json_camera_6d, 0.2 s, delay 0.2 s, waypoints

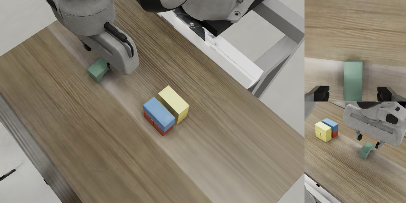R -108 -98 606, 0 46 89, -73 -61 31, 60. Camera 558, -1 -44 -90
{"arm": {"position": [-0.108, -0.098, 0.606], "rotation": [-0.680, 0.653, -0.333, -0.733, -0.605, 0.310], "gripper": 0.060}}

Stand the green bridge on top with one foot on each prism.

{"arm": {"position": [-0.112, -0.084, 0.623], "rotation": [-0.681, 0.657, -0.324, -0.733, -0.605, 0.312], "gripper": 0.060}}
